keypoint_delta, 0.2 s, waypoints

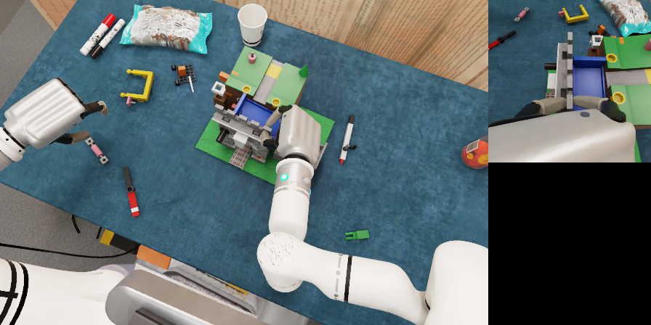R 45 610 262, -63 70 33, 44 -3 90, 6, tips -4 81 122, -1 113 128, -9 86 77, -27 86 72, -46 90 69. L -294 581 263, 28 93 25, 69 -38 62, 47, tips -2 62 136, -1 131 143, 10 86 85, 28 87 81, 46 93 78. Camera 767, 0 95 30, 100 0 0

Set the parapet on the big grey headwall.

R500500500503501506497501494t500500500i500500500m500500500 L500500500505497504495503495t500500500i500500500l500500500
